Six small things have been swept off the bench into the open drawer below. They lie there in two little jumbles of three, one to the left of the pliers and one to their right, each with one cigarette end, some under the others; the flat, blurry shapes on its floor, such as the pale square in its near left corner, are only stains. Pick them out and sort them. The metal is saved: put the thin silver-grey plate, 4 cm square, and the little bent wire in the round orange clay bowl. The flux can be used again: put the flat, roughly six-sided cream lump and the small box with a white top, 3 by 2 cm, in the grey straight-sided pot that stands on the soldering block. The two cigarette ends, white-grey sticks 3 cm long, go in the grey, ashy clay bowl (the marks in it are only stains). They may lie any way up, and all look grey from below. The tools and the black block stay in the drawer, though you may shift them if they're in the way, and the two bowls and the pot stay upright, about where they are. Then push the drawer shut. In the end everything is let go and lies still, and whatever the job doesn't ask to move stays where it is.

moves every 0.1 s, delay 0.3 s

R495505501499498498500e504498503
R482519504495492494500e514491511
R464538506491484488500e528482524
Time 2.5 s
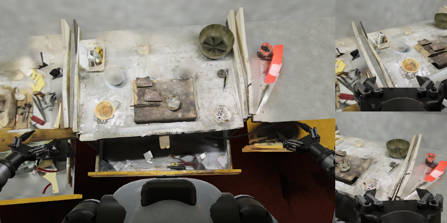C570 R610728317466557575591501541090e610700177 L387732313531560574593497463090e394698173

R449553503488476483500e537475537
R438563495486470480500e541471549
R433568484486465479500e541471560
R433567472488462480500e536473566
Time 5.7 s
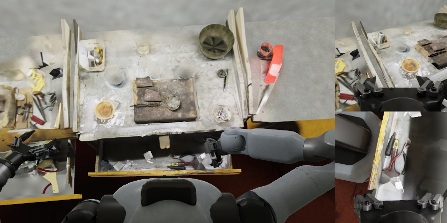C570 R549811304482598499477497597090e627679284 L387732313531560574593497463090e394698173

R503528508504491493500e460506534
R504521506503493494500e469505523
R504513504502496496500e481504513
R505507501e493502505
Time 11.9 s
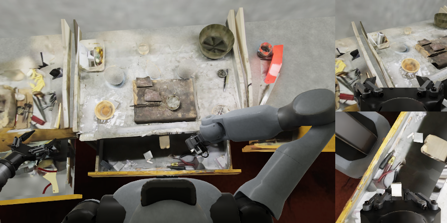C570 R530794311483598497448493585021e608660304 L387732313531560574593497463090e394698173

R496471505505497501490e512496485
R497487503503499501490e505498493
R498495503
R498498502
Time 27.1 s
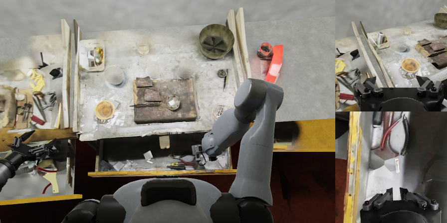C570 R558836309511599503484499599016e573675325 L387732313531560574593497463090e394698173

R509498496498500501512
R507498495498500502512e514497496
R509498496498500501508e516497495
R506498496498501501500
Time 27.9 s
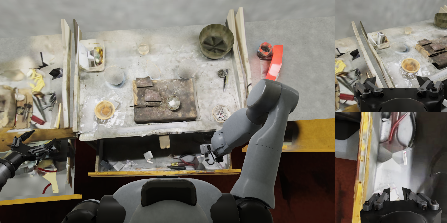C570 R563834306506600498484503599028e582672322 L387732313531560574593497463090e394698173

R506498496
R507499497498500500500
R506499497498501501500
R507498499
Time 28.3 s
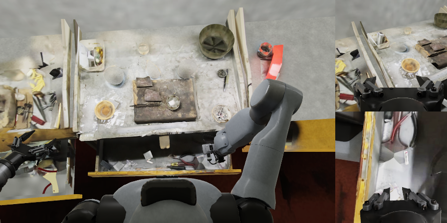C570 R564833305503600496484505599028e584671321 L387732313531560574593497463090e394698173

R508498498499500501500
R506498497
R505499497
R503500498
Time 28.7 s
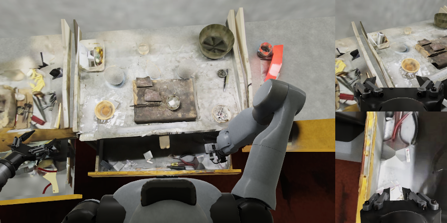C570 R566833304501600494484506599028e585670320 L387732313531560574593497463090e394698173

R502500498
R502500498
R502500498
R502500498
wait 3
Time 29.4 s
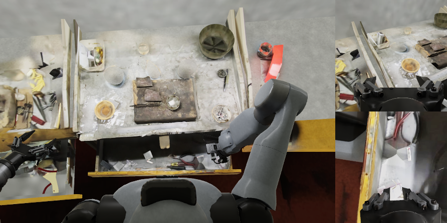C570 R567832303501600494484507599028e586670320 L387732313531560574593497463090e394698173

hold
R501506500499501502500
R502512499498501505500
R506515499498501505500
R506514499499501504500
R504509500
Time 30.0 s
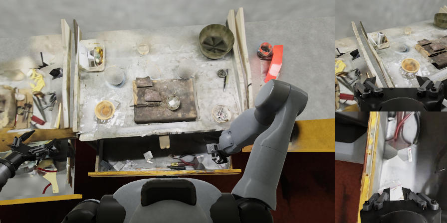C570 R567834303498600492484507599028e587671320 L387732313531560574593497463090e394698173

R502509500
R500511501
R498511502
R496508503
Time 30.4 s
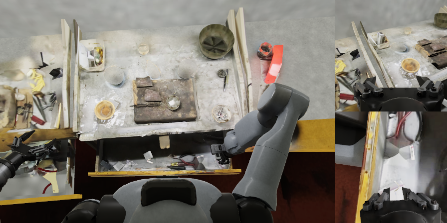C570 R568838302493599491485508599028e590675319 L387732313531560574593497463090e394698173

R495506504
R495506503
R495505503
R496504503
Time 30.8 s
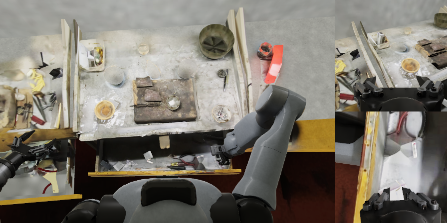C570 R569842301494599491485508599028e589679319 L387732313531560574593497463090e394698173

R496503503
R495503503
R495502503500500501472
R495502503500500501472
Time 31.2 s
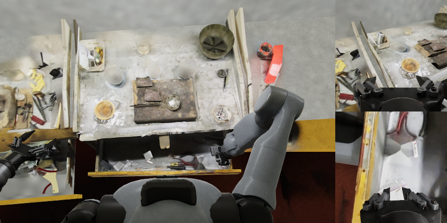C570 R569844301494599491485508599028e589680319 L387732313531560574593497463090e394698173

R496501501500500501483
R496500501
R497500502
R497500502
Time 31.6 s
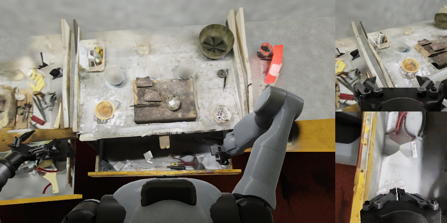C570 R569844302493599491485508599002e589681319 L387732313531560574593497463090e394698173

R497500502
R497494502
R497488502
R499485502
R502485500
R503490500
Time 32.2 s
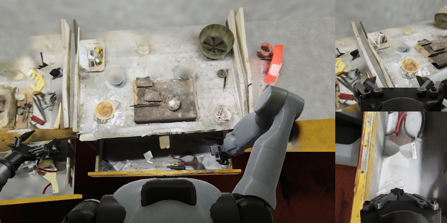C570 R568843302492599491485508599000e589679319 L387732313531560574593497463090e394698173

R502496499
R502500499
R502500499
R503500499
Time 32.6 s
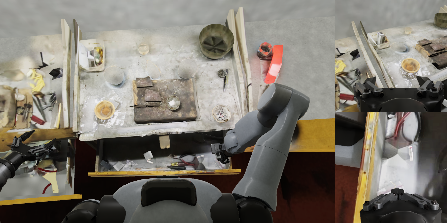C570 R568838303492599491485507599000e590675319 L387732313531560574593497463090e394698173

R503500499
R502500499
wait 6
R501501499501497500514
R500502497502494500511
R499503496502493500520
R499504495502493500512
R500505497501496500508
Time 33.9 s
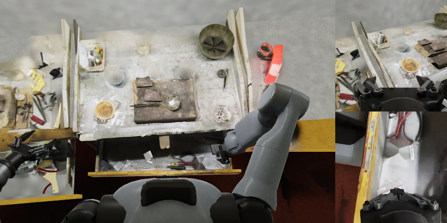C570 R568838303493599492482507598006e589675319 L387732313531560574593497463090e394698173

R500505497
R500505500
R499505501
R498506501
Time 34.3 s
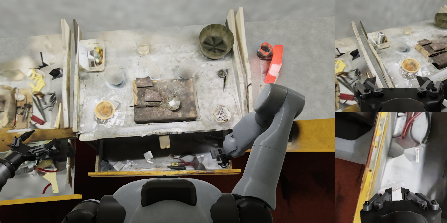C570 R568840301493600493475505597021e588676320 L387732313531560574593497463090e394698173

R497506501
R496505502
R495505503
R495504503
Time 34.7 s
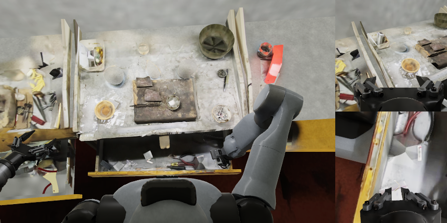C570 R569842300494600493475505597021e587678320 L387732313531560574593497463090e394698173

R495504503
R494505503
R494505503
R495503503
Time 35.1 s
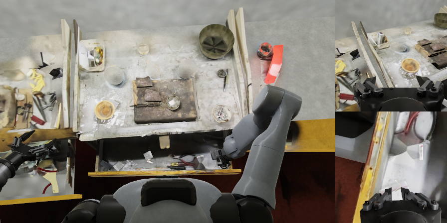C570 R569843300494600493475506597021e587680320 L387732313531560574593497463090e394698173

R495502503
R495502503
R495502503
R495502503
R495502503
R495502502
R495502502
R495502503
R495502503
R495502502
R495502503
R495502503
R495502503501500501479
R495501503501500501479
R495500500500500501488
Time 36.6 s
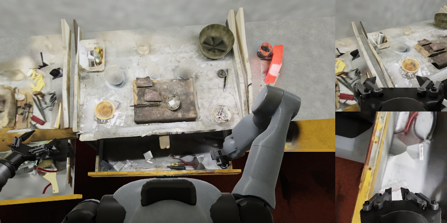C570 R569844300494600493475506597021e587681320 L387732313531560574593497463090e394698173

R496500501500500501491
R496494501500500501491
R496488502500500501491
R498485502
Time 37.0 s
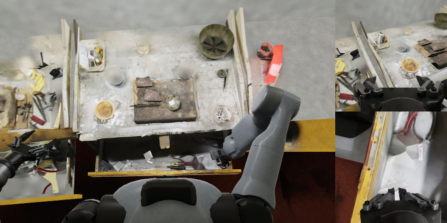C570 R569844301494600493475505597010e587680320 L387732313531560574593497463090e394698173

R500486500
R500492499
R500497500
R501500500
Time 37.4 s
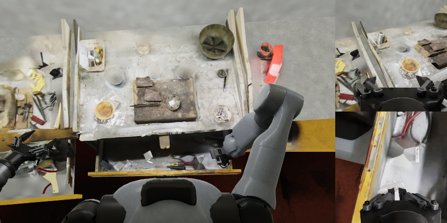C570 R568840301493600493475505597010e587677320 L387732313531560574593497463090e394698173

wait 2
R493497501500499501491e501498500
R471488504500497503491e501492499
R440473508499494507491e500484499
R414457511500491510491e499476498
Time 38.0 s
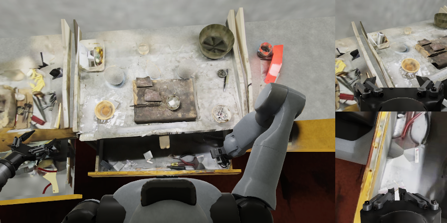C570 R568838301493600493474505597010e588675320 L387732313531560574593497463090e394698173

R403443512501487511491e499472497
R399430508502484511491e499469495
R405421505504482510491e499468494
R416418499506481509491e499468492
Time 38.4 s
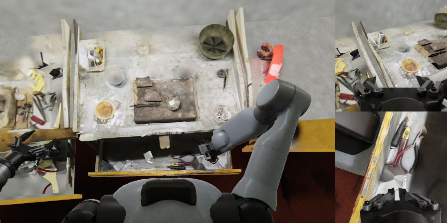C570 R545826304486599491465504593010e588668319 L387732313531560574593497463090e394698173

R432422495507482507491e500471492
R449432492507484505491e500475492
R464447493507487504491e500481493
R479467495505492502491e500488496
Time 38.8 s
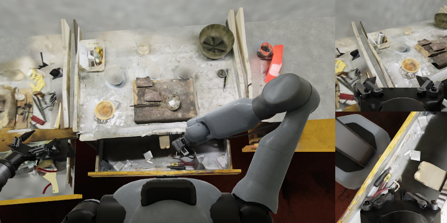C570 R511796306478597492443494582010e588656316 L387732313531560574593497463090e394698173

R490486498502497501491e500495498
R495496500
R497498500
R497498500
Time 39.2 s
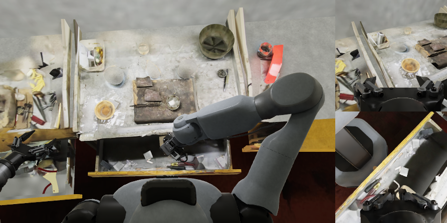C570 R500779304476597496432486572010e587649314 L387732313531560574593497463090e394698173

R497498500
R497498501
R497498501
R497498501
R497498501
R498498500
R498499500
R498499500
R498499501
R498499501
R498499500
R498499500
R498499501
R492499505501500501491e498503502
R476500516503499504491e493511507
R454501531504498507491e485523514
R433499544505499510491e478535519
R416496552506501512491e473546520
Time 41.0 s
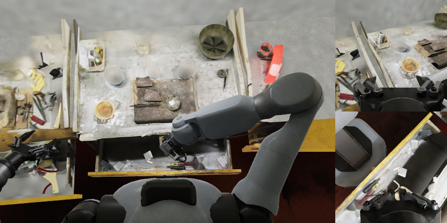C570 R497778306475597497431485571009e586651315 L387732313531560574593497463090e394698173

R406492554505504514491e469554519
R404488553503507516491e467559514
R409486553501509516491e467561509
R421488550498511515491e468560503
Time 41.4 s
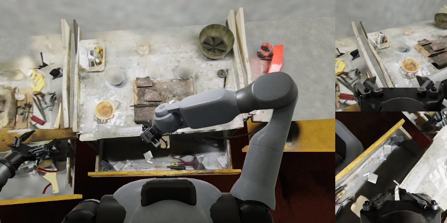C570 R470778324462593504434470569009e578665322 L387732313531560574593497463090e394698173

R435491546496513513492e470556498
R452496539495512510492e474548495
R467499530495510507492e480536494
R482501519496507504492e488522495
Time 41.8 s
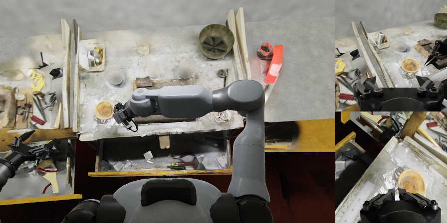C570 R437773345445583512450457575009e565688326 L387732313531560574593497463090e394698173

R493500509498503502492e496509498
R498499503
R499498501
R499498501
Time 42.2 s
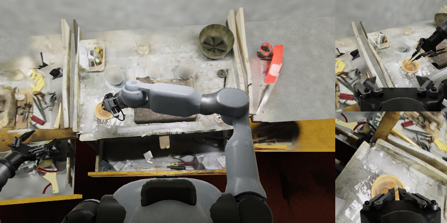C570 R426774355440579514463457582009e557701324 L387732313531560574593497463090e394698173

R499498501
R499498501
hold
hold
hold
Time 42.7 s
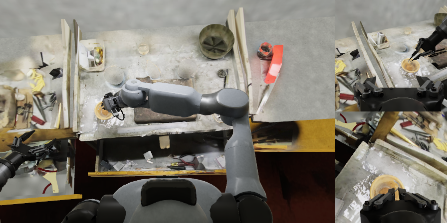C570 R425773355440579514463457582009e557701324 L387732313531560574593497463090e394698173

R500506500
R501512499
R502516498
R503517498e498487503
R503516499e497481505
R504514501
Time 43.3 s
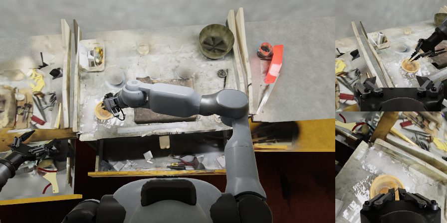C570 R425775355439578514464457583009e557702324 L387732313531560574593497463090e394698173

R503513499
R501511498e495489502
R501508499500500500514e495488503
R502504501501500499510
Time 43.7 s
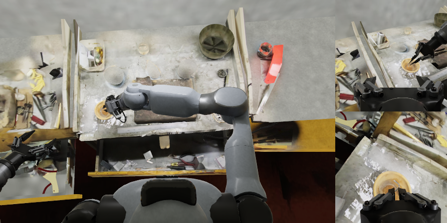C570 R426780355439578514464457583009e557699325 L387732313531560574593497463090e394698173

R502503501501500499508
R502503500
R502503500
R501502499
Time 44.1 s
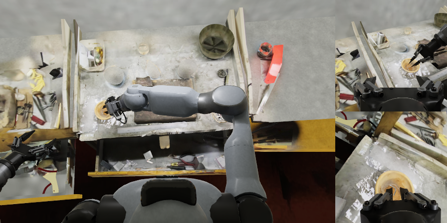C570 R426782354439578514464457583017e556697325 L387732313531560574593497463090e394698173

R501496499
R501490499
R501487499
R500485500e499479503
R500486499500500500510e498477503
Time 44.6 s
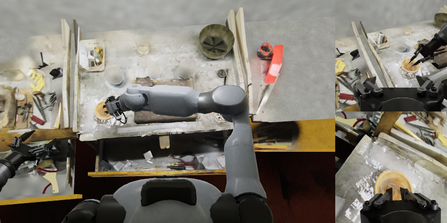C570 R426781355439578514464457582018e556695326 L387732313531560574593497463090e394698173

R502489500501500499510
R502496498500500499507
hold
hold
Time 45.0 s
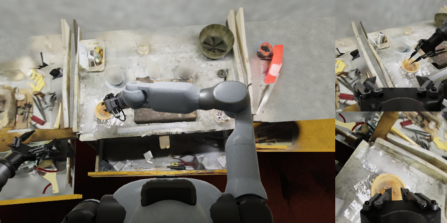C570 R426775355439578514464457583023e556689327 L387732313531560574593497463090e394698173

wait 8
R504500499500499499500e503497500
R518501495501498497500e511488501
R536501490502498495500e522476501
R554503483502497492500e532466499
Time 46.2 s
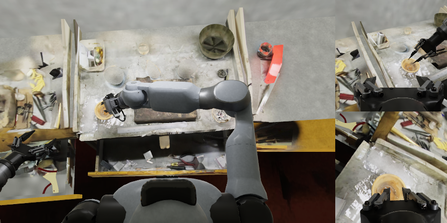C570 R426774354440578514464457583027e557687327 L387732313531560574593497463090e394698173

R570504474502497490500e539459495
R581503467501498489500e544454490
R587502458498499489500e546452484
R587500451497500490500e545454479
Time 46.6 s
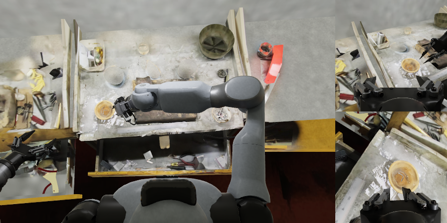C570 R444775349447583514458459581027e566677326 L387732313531560574593497463090e394698173

R583498447496501491500e543458475
R573496444494501492500e539465474
R558495449495502494500e532472475
R541495458496502496500e523480480
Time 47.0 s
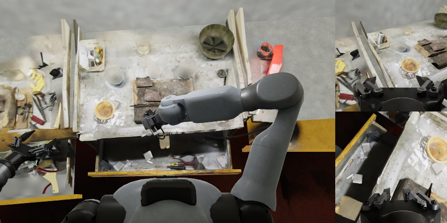C570 R478776332460591511453469583027e584659319 L387732313531560574593497463090e394698173

R523496473497501498500e514489487
R508498490e506496495
R501499498
hold
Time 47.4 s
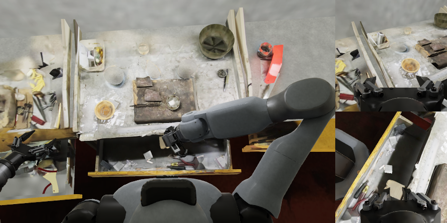C570 R499774313467594505453479586027e595649310 L387732313531560574593497463090e394698173

hold
hold
hold
hold
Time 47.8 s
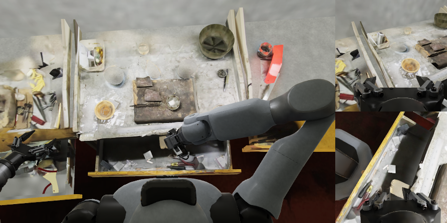C570 R500774311467594505453479586027e596648309 L387732313531560574593497463090e394698173

R503509500499501499500e496502503
R514534499495504496500e486509511
R530565496491509492500e473518521
R549588496491512488500e463528527
R567598495493513485500e457535528
R579596497496511483500e455539525
R582582501500508483500e457539519
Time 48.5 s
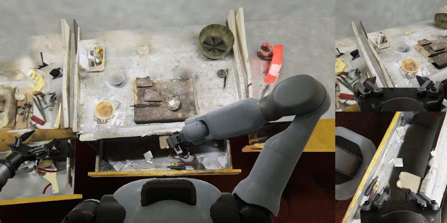C570 R508791310474596500460489591027e589653314 L387732313531560574593497463090e394698173

R569561505503505486500e465533513
R545536504502502491500e478522507
R518514502501500496500e491509503
R503503502
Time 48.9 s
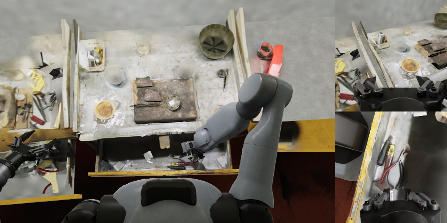C570 R538826308495600499473500596027e573666324 L387732313531560574593497463090e394698173

hold
hold
hold
hold
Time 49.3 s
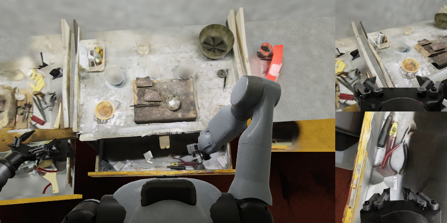C570 R546832309501600500474500597027e569671325 L387732313531560574593497463090e394698173

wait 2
R499507500
R499512500500500501500
R499515500e519519498
R500514501e522520497
R497510500
R496508500
R498510500
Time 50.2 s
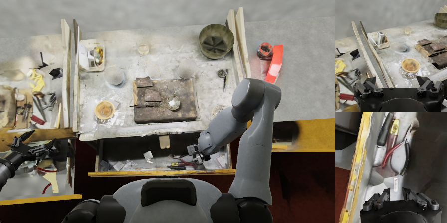C570 R546837309501600500474500596027e571676325 L387732313531560574593497463090e394698173

R498511500e508513498
R497507501e509510498
R498505501
R497505501
